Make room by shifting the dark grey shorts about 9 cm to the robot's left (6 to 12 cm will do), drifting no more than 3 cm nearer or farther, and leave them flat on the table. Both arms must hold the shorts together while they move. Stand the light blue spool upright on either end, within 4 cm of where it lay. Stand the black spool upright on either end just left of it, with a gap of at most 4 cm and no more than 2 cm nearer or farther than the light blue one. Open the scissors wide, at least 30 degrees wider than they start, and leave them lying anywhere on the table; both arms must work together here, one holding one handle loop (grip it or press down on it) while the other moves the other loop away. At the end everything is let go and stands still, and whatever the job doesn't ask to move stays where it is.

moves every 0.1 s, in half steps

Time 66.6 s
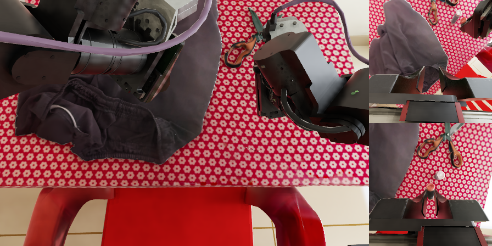C567 R540625322492567574599494516019 L492603317550572548569501427040

R464442574572522520490
R468448569569522516490
R475450563570522514490
R477444558570522513490
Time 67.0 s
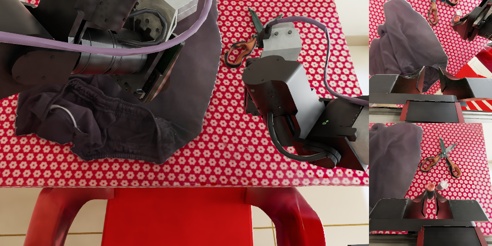C567 R536625329496545589599493508019 L492603317550572548569501427040

R479438552570522513490
R485434544570522513490
R491432535570522513490
R496454526555518513490
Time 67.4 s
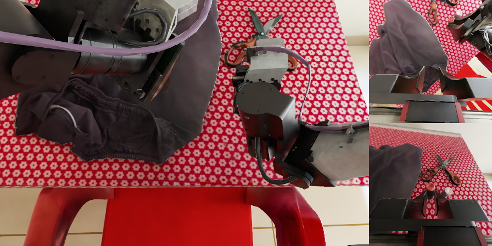C567 R534626333500523597600491502019 L492603317550572548569501427040

R501472520541514516490
R503476514528512517490
R502482512521510517490
R501488509516508513490
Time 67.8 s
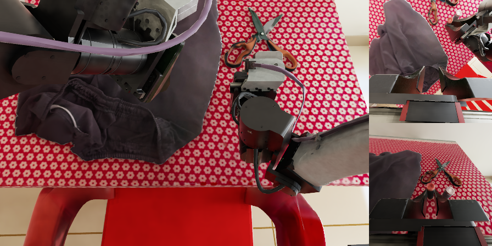C567 R534628335504511599600493497019 L492603317550572548569501427040

R500494506513506511490
R500494506512504509490
R498490506511504511490
R498490506510504508490
